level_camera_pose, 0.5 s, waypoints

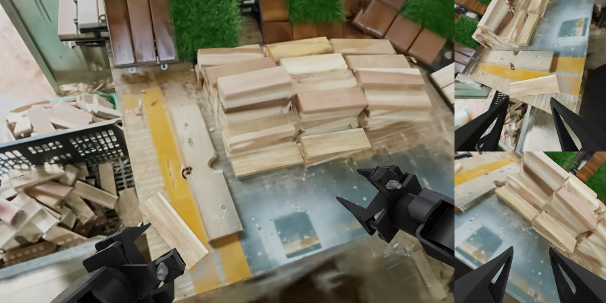R 287 488 188, -42 65 63, 60 -32 73, 61. L -49 493 77, 40 66 64, 56 37 -74, 70. Camera 583, 11 89 45, 99 -12 0
R572622297458565563560468573061 L488623269540566564556537426070

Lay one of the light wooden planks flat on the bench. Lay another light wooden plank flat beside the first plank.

R560622305460580544527464589062 L488625276545584529500533406071
